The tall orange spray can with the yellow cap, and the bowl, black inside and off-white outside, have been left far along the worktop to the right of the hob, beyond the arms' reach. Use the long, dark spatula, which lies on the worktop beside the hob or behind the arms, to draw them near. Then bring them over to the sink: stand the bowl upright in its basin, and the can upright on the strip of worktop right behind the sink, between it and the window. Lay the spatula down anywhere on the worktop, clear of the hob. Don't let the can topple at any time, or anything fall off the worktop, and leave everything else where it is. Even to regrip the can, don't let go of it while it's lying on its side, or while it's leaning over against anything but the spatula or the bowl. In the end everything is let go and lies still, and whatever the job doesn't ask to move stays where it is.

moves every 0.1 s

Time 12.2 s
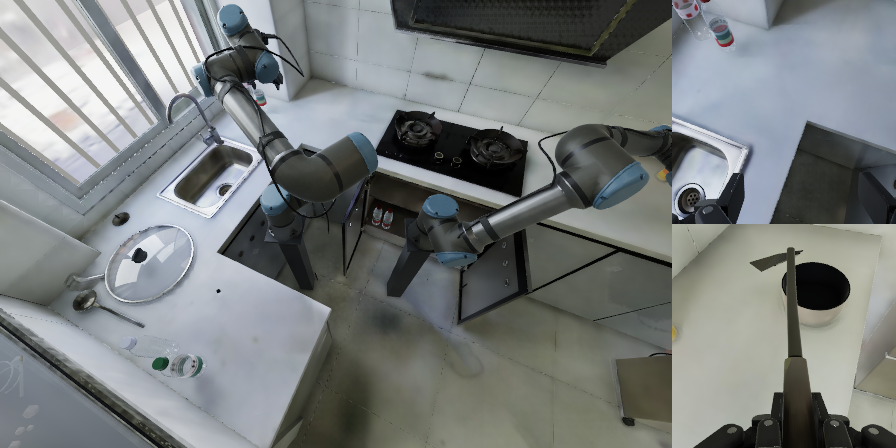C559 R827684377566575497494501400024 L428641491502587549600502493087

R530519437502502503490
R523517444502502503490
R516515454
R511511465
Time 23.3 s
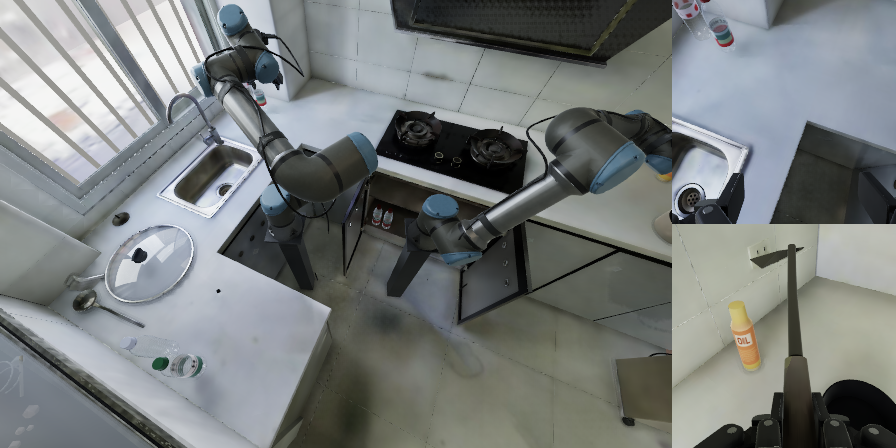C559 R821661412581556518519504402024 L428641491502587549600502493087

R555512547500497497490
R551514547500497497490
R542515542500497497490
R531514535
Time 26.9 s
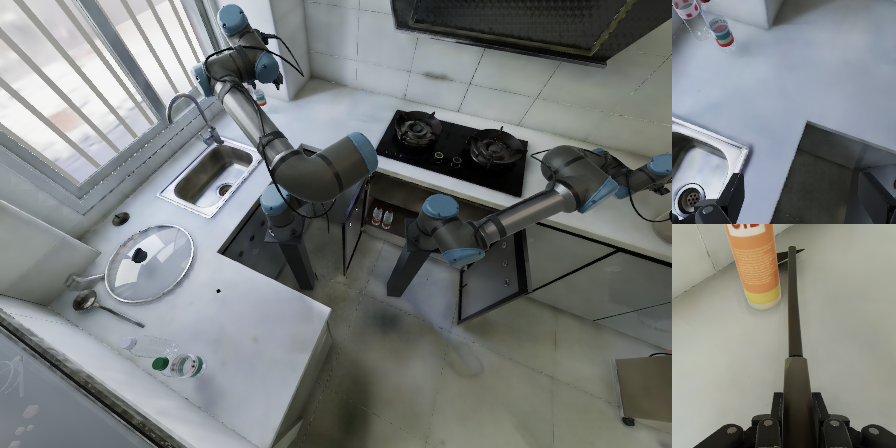C559 R841729433570568524525508404024 L428641491502587549600502493087

R486504502509498500490
R486503502507499500490
R486501503505499500490
R484499503
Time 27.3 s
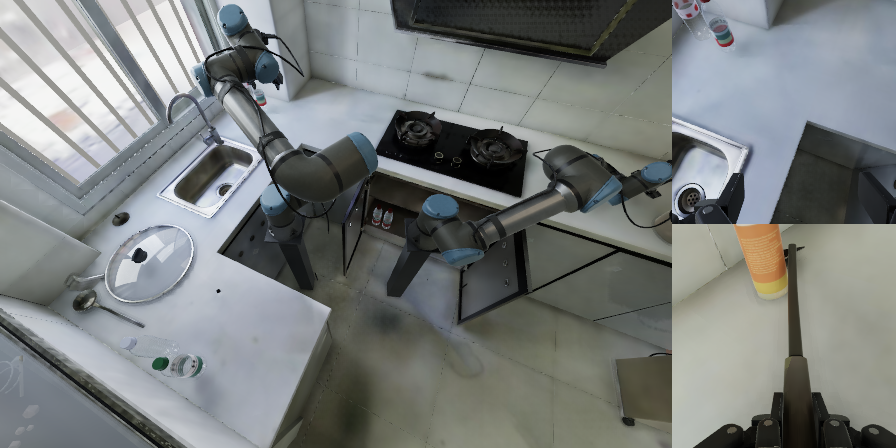C559 R836732434569566530526516405024 L428641491502587549600502493087

R484497503
R483495503
R484495503
R483495504
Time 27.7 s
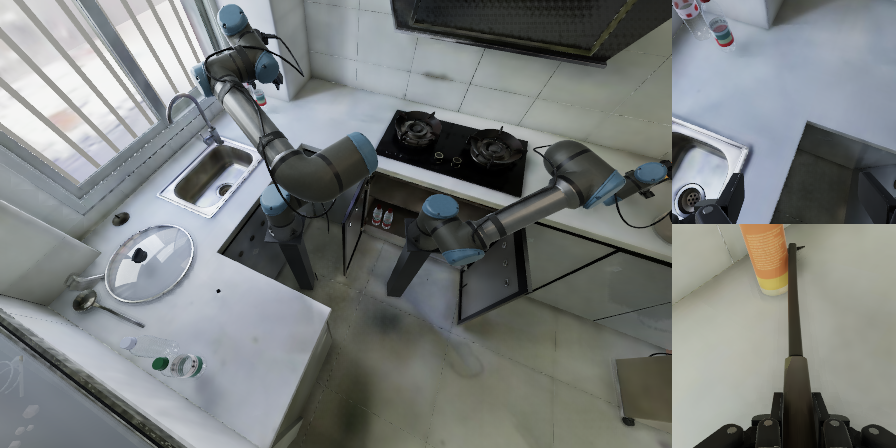C559 R830732435569566531527516405024 L428641491502587549600502493087

R484496504
R484496504
R484495503
R484495503
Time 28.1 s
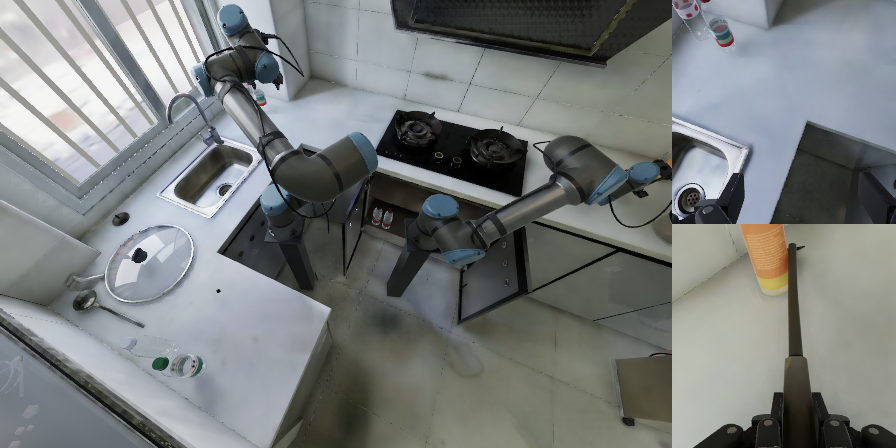C559 R824732435569566531527516405024 L428641491502587549600502493087

R484495503
R484496503
R483496503
R483496503
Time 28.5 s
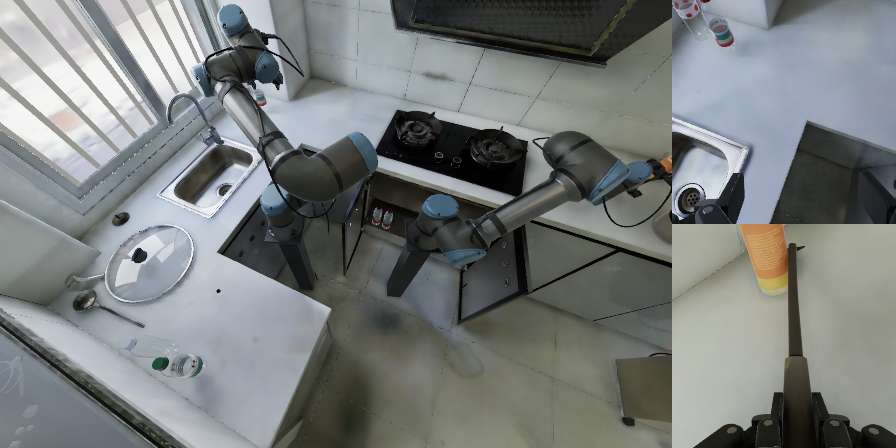C559 R818732436569566531527516405024 L428641491502587549600502493087

R484495504
R484496504
R484496504
R483496503
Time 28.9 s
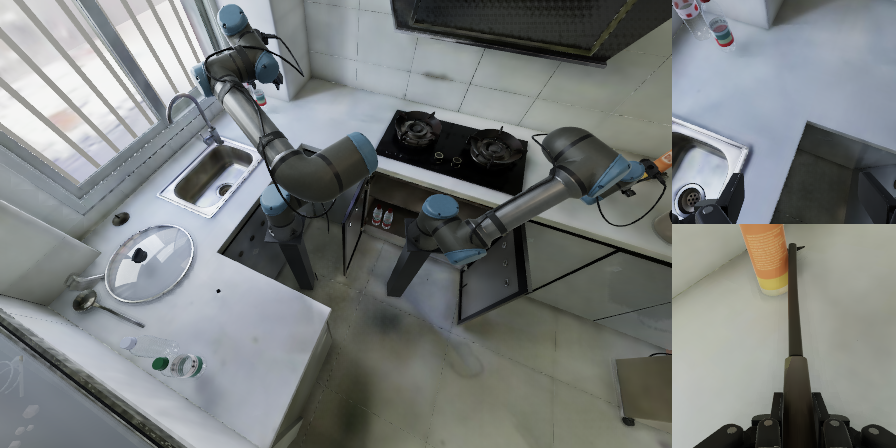C559 R813732437569566530527516405024 L428641491502587549600502493087

R484495503
R484496503
R484496503
R483496503
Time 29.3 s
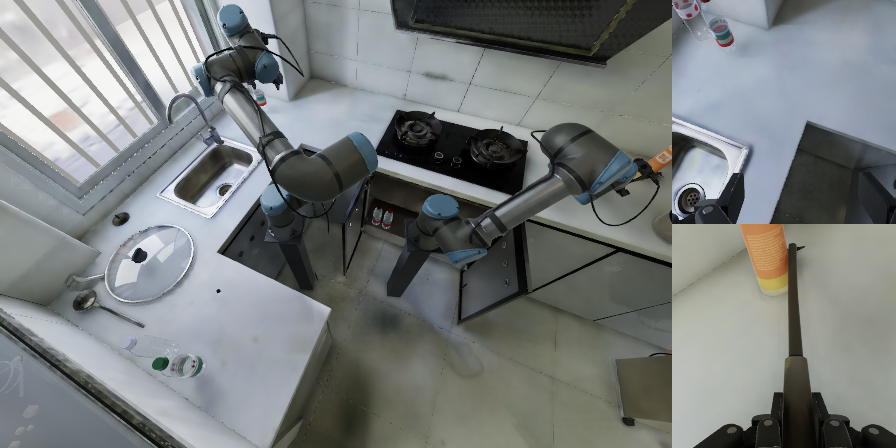C559 R807732437569566530527516405024 L428641491502587549600502493087

R483496503
R484496503
R484496503
R484496503
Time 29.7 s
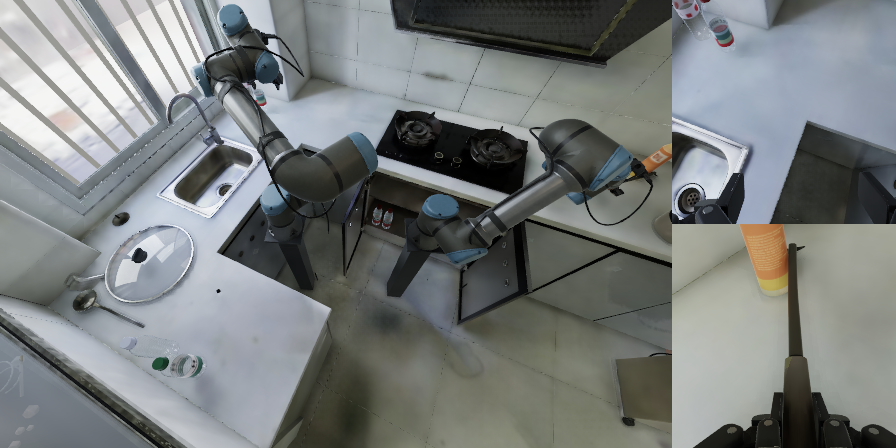C559 R801732438569566530527516405024 L428641491502587549600502493087

R483496504
R483496504
R483496503
R484497503
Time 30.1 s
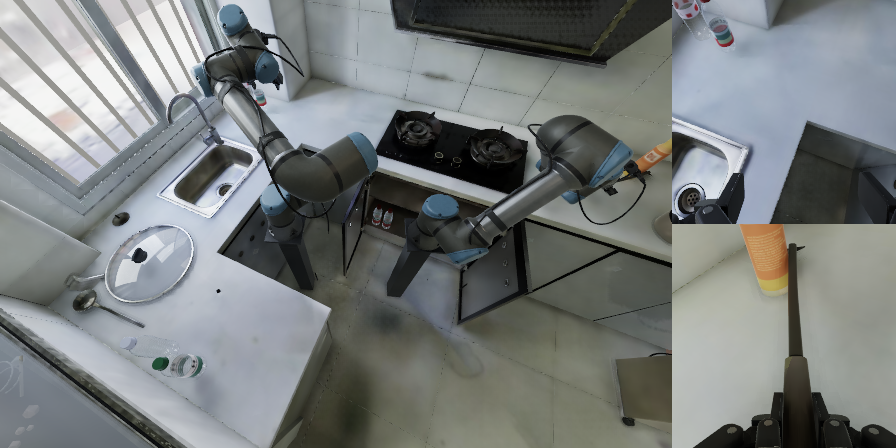C559 R795731439569566530527516405024 L428641491502587549600502493087

R484497503
R484496503
R483496503
R492501500499500497490
